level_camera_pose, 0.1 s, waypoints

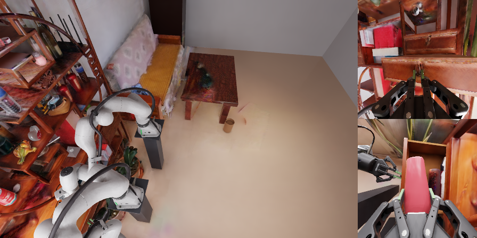R -718 1323 275, -11 91 -41, -99 -10 5, 72. L -644 1450 210, -87 24 43, -44 -1 -90, 17. Camera 1499, 0 78 63, 100 0 0
R321831319489591459401490505072 L339863302413524543456499410017

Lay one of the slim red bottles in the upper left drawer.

R313832307493587452401500515033 L344863302413524543455500410000
